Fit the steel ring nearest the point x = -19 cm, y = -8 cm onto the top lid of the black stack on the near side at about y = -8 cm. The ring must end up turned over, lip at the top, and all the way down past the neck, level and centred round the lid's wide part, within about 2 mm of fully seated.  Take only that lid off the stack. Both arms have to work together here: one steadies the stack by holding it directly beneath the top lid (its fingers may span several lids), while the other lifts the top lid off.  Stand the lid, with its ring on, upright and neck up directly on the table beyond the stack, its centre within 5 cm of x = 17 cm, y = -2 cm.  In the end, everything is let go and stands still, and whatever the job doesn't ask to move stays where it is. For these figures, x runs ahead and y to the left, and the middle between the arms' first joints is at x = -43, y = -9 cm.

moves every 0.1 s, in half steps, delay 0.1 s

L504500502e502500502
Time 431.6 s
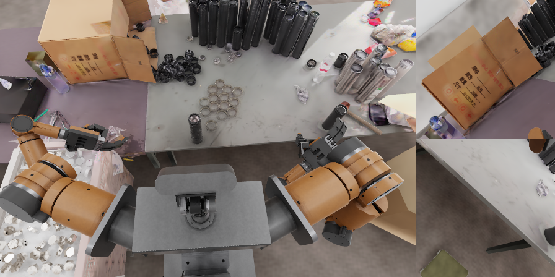C563 R625765387493564577400500491150e636754294 L358762394492535593600498510151e324747315

L515500509498498494500e505502508
L531498518495498488500e513504515
L546496528491498483500e520504526
L561492537490496479500e526504532
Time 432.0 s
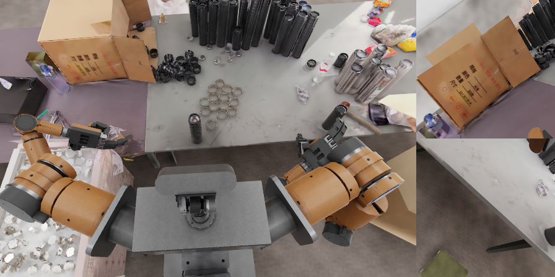C563 R625765387493564577400500491150e636754294 L363762396493538592599492511151e326747317

L577490542488496475500e531504536
L591488543486498473500e537502543
L603482544482498473500e542498549
L615478543476500472500e546494554
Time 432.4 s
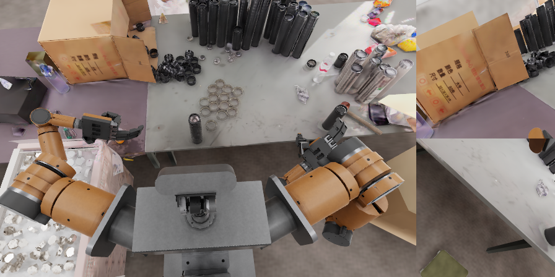C563 R625765387493564577400500491150e636754294 L380759405498549587596475516151e333747325

L625472539474502472500e548488558
L632468534472502476500e550484556
L637466524470504478500e552478558
L641464517469508482500e552472558
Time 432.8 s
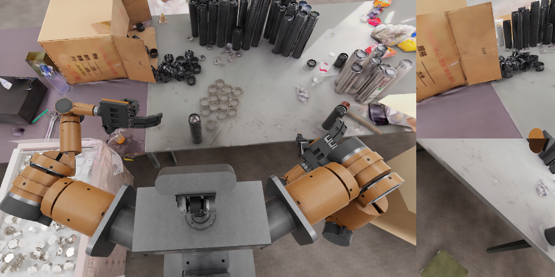C563 R625765387493564577400500491150e636754294 L407754413509566574589461523151e344744337

L640462508467508487500e550464560
L637462498467508491500e548460556
L629464490470510496500e548456554
L619468485472508502500e546450552
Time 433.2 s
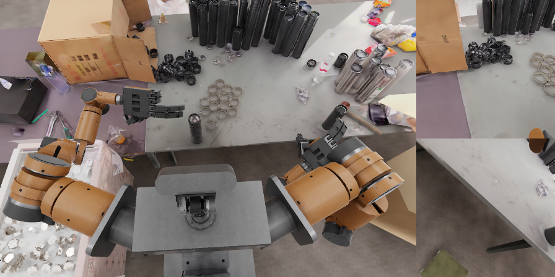C563 R625765387493564577400500491150e636754294 L437747414519582554587460529151e354737349

L610472482471506508500e543446547
L598478479475506510500e539442545
L584482480479504512500e535444539
L569488483481500515500e532444534
